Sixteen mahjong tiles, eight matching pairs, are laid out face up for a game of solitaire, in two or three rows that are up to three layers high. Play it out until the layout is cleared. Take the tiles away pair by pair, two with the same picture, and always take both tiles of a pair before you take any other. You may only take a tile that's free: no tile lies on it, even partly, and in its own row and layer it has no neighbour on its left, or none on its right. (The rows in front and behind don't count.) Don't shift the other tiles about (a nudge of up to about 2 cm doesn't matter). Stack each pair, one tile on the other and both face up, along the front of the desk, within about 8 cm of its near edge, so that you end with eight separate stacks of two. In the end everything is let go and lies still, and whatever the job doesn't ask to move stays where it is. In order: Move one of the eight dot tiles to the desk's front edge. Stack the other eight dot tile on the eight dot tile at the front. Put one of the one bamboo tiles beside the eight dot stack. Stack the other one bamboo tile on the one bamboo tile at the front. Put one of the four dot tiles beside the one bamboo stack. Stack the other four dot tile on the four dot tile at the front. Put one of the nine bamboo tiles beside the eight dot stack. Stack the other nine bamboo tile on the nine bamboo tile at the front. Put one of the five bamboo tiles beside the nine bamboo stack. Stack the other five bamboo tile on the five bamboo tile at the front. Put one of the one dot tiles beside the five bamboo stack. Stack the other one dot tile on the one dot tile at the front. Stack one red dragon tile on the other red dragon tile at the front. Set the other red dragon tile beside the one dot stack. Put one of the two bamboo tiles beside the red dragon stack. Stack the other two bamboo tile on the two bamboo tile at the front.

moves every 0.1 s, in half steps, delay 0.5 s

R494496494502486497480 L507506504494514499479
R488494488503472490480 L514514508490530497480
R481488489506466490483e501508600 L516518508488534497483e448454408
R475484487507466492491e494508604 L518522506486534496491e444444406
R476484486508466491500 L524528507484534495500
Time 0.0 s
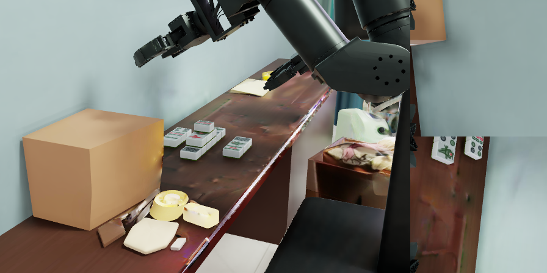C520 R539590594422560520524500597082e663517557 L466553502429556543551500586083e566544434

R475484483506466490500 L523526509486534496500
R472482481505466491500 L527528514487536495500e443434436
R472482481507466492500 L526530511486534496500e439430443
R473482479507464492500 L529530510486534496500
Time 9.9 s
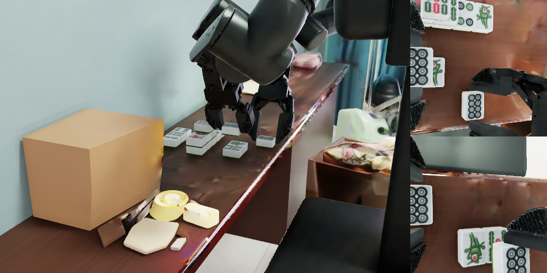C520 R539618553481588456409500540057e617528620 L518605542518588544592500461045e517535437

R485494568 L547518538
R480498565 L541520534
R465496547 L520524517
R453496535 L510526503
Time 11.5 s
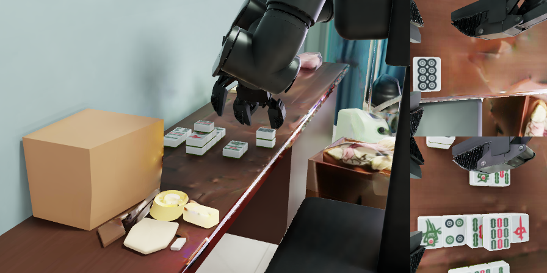C520 R516608572481588456408500540062e605526624 L536607553519588544592500460057e522542449

R491498499 L487504495
R487492499 L484494492
R480484498 L478484489
R482488499 L481486493
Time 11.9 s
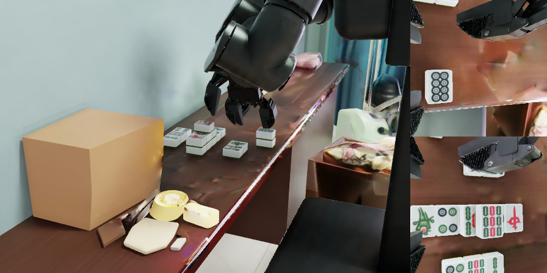C520 R512607571481588456409500540062e601528623 L531606551519588544592500460056e520540447

R493496500 L491496499
hold
hold
R495520501 L491516495
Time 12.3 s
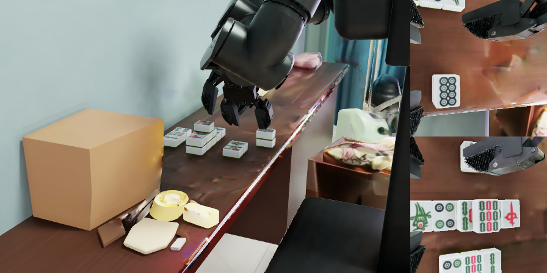C520 R510606571481588456409500540062e600528622 L528605549520588544592500460056e519539445

R491540504500498500500 L483532490
R490552506 L476544486
R489556507 L476548486
R492548505 L487546490
R499538502 L495542492
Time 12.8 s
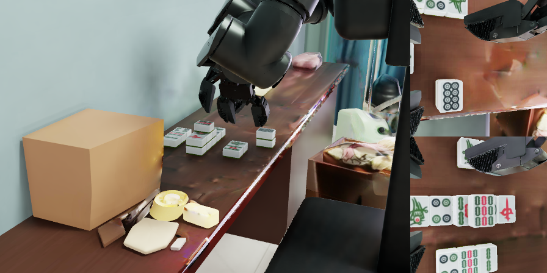C520 R508606571481588456409500540062e598529622 L526604549519588544592500460056e518538444

R502522501500500500471 L502536497
R503510499500500500471 L504534498
R501504498501500498477 L504522498500500500477
R501500498501500498490 L504512498500500500477
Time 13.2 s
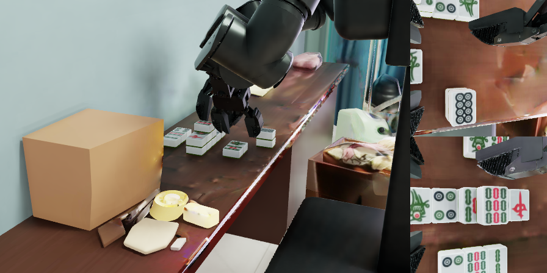C520 R506615572481588456408500540062e596531619 L521612548519588544592500460056e518537442

R501476498500500500489 L501504498500500500482
R501452498500500500489 L499504497497500501489
R516442496 L501480498497500501489
R533442492 L501456498500500500489
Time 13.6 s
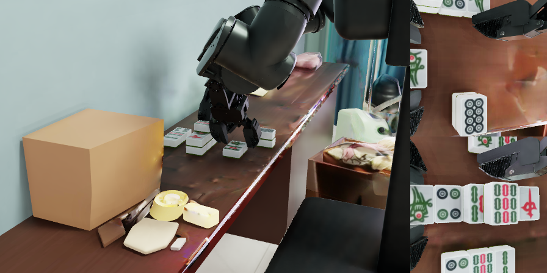C520 R506619572481588456408500540045e596532618 L521618547519588544592500460054e519538442

R538468490 L501456505
R529490490 L501474505
R525502494 L504486505
R519502495 L506488506
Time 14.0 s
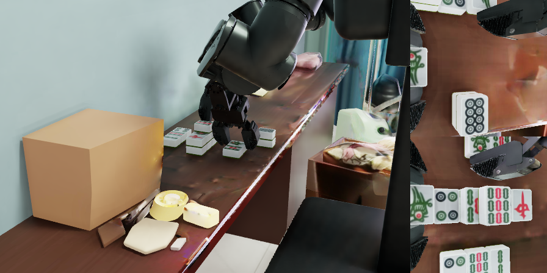C520 R507613572481588456408500540045e597531619 L521618547519588544592500460045e519538442

R516502496 L506488506
R511500497 L504492505
R504498500 L506492506
R502496501 L509490505
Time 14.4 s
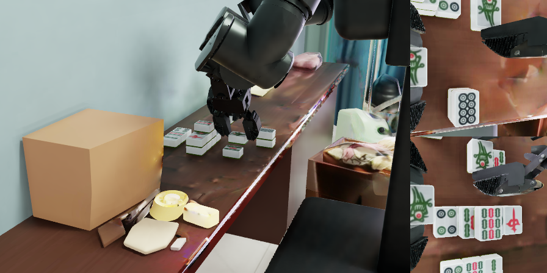C520 R513608570481588456408500540045e602528622 L522611547519588544592500460045e518537442

R502496501 L512488507
L506494506
L502496504
hold
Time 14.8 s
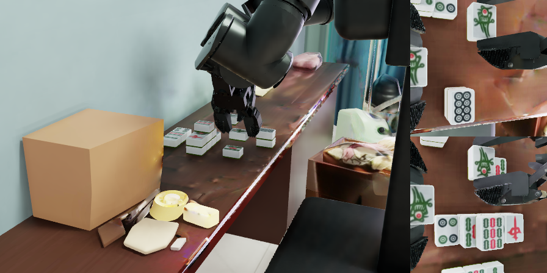C520 R516608570481588456408500540045e604528622 L522610548519588544592500460045e518538443

hold
hold
R526502499 L504498500
R549502499 L509496501
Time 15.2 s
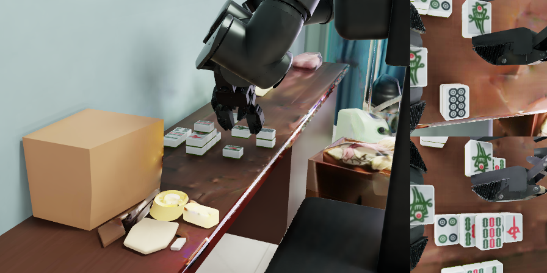C520 R516607570481588456408500540045e605527623 L524608549519588544592500460045e518538443

R567504498 L512492503
R569504494 L512492503
R571506491 L514492504
R572508489 L515494502
R569514485 L519494504
R568520484 L519494504
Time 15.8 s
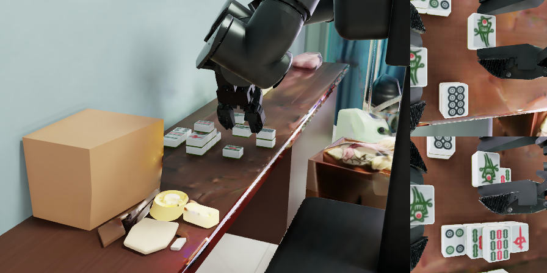C520 R522608570481588457408500540045e610525624 L525607549519588544592500460045e518538444

R548534478 L519494504
R528546472 L519494504
R512542479 L519496507
R507532492 L521496508
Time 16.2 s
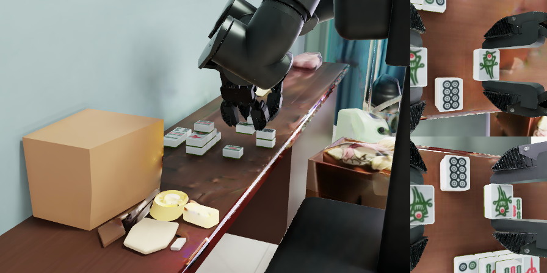C520 R536609569481588457408500540045e620520626 L527605549519588544592500460045e518538444

R500518500500502500518 L520496510
R500508500500502500518 L522496511
R499482497500500500515 L523498516
R498462499500500500507 L525500520
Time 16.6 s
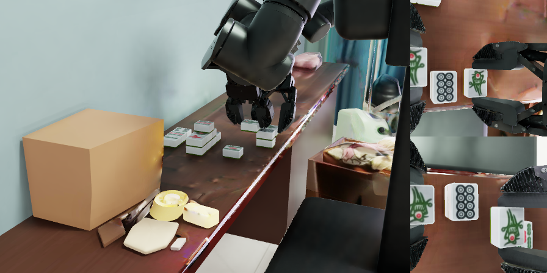C520 R544616565481588456408500540045e624519625 L530604550519588544592500460045e519539446

R502458524499500502495 L530504532
R508466549499500502494 L533506543
R506480569502500501495 L536510552
R503488569 L535516558
